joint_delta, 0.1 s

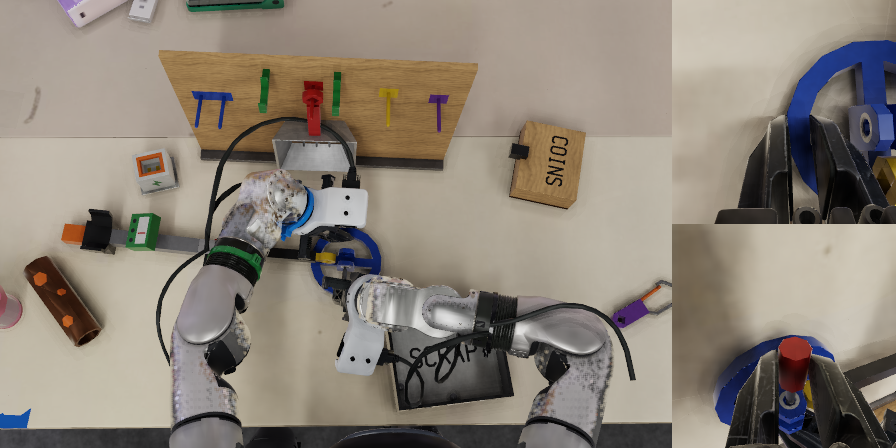R joints -66 -37 77 -12 -39 -2 60, 258 23 27, 25 32 -91, 8 93 35, 16. L joints -70 22 -61 60 -16 -3 -65, 349 16 15, -3 -59 -81, -99 10 -3, 12. Camera 72 33 959, 29 0 -96, 0 -100 0

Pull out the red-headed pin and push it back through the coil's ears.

R485493490539494495484484 L504485495517499486474488
